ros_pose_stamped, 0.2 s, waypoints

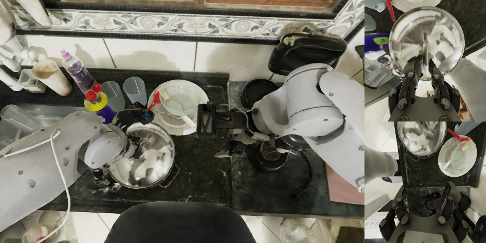R 361 -92 305, 2 50 -87, 100 -3 1, 94. L 356 143 186, 21 -14 -97, -57 -82 0, 13. Camera 186 -9 804, 40 2 -92, 4 -100 0
right_pose: {position: {x: 0.3614, y: -0.0918, z: 0.3046}, orientation: {x: -0.693, y: -0.673, z: -0.188, w: 0.176}}
right_gripper: {position: 0.0942}
left_pose: {position: {x: 0.3557, y: 0.1429, z: 0.1856}, orientation: {x: 0.947, y: -0.294, z: 0.123, w: 0.038}}
left_gripper: {position: 0.0133}

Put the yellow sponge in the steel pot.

right_pose: {position: {x: 0.3614, y: -0.0917, z: 0.3044}, orientation: {x: -0.693, y: -0.673, z: -0.188, w: 0.176}}
right_gripper: {position: 0.0946}
left_pose: {position: {x: 0.3561, y: 0.1381, z: 0.1747}, orientation: {x: 0.947, y: -0.295, z: 0.125, w: 0.037}}
left_gripper: {position: 0.0000}
